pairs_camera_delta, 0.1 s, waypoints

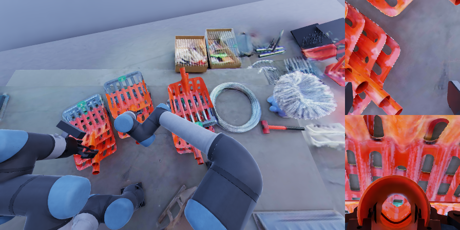R -263 -6 762, -19 -15 97, -91 40 -12, 26. L -386 147 520, -1 28 96, 89 44 -12, 85. Camera 897, 0 -30 -95

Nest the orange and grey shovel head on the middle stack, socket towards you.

R: position x=-7 y=-1 z=+0 rotation rx=+0.7 ry=-0.8 rz=+0.7 grip=-26 | L: position x=+0 y=+0 z=+0
